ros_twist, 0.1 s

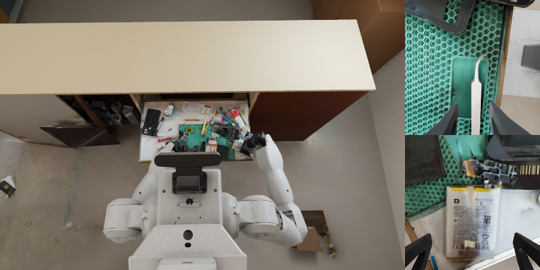R 399 -284 45, 15 32 -94, 91 -42 0, 84. L 348 49 23, 3 -27 -96, -100 -9 0, 32. Camera 1 -36 1404, 32 -1 -95, -2 -100 0

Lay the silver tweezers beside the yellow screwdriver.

right_twist: {linear: {x: 0.000, y: 0.000, z: 0.000}, angular: {x: 0.00, y: 0.00, z: 0.00}}
right_gripper: {position: 0.084}
left_twist: {linear: {x: 0.002, y: 0.003, z: -0.026}, angular: {x: 0.00, y: 0.00, z: 0.00}}
left_gripper: {position: 0.033}
